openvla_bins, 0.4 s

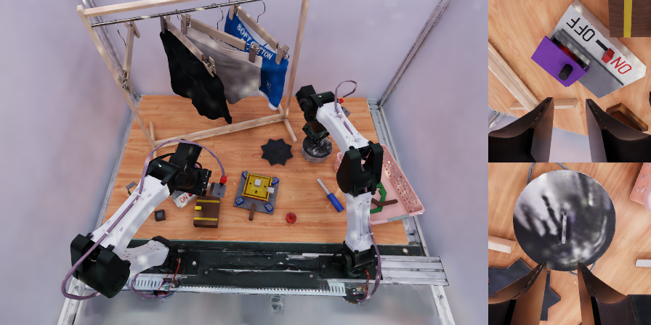R 275 -89 1030, 43 24 87, 50 74 -45, 29. L -181 58 905, 19 15 97, -23 97 -11, 31. Camera 956, -1 -51 -86

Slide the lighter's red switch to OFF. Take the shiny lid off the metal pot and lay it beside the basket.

127 129 129 125 127 129 82 126 144 143 120 110 184 89
